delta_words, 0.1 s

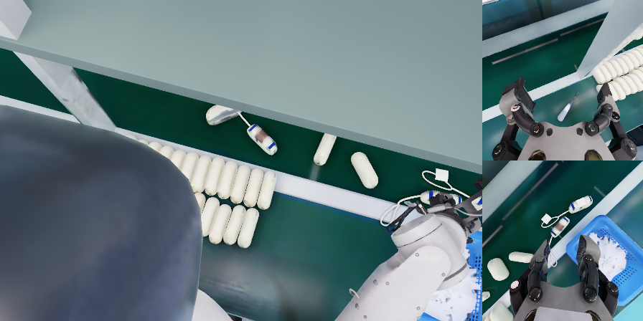R 437 808 141, 60 70 39, 51 5 -86, 52. L -470 730 355, 51 57 65, 79 -1 -61, 121. Camera 961, 0 96 29, 100 0 0

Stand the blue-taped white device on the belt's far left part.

R right 5 down 15 away 19 tipnear 1 cw 14 tipleft 2 close 1
